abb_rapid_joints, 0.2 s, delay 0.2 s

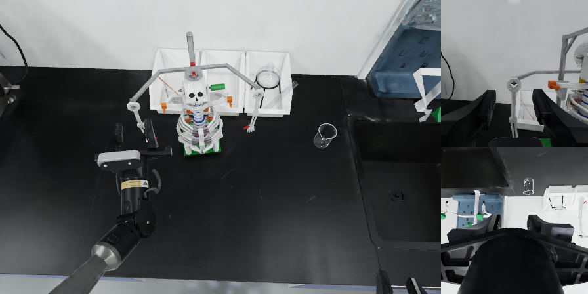R joints -12 34 -41 1 43 -2, 209 -331 268, 85 -15 -50, 15 99 -3, 33. L joints -24 106 -65 -41 -53 32, 510 197 285, 97 15 17, 15 -99 -2, 47. Camera 170 -13 839, 47 2 -88, 4 -100 0
T_ROB_R: MoveAbsJ [-11.8,34.5,-41.1,0.8,43.0,-2.3], vmax, fine, tool0;
T_ROB_R: g_MoveTo 33.2;
T_ROB_L: MoveAbsJ [-23.9,105.9,-64.9,-40.8,-53.2,31.6], vmax, fine, tool0;
T_ROB_L: g_MoveTo 47.5;

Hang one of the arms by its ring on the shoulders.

T_ROB_R: g_MoveTo 34.1;
T_ROB_L: MoveAbsJ [-24.0,106.9,-65.2,-41.8,-54.1,31.6], vmax, fine, tool0;
T_ROB_L: g_MoveTo 46.4;
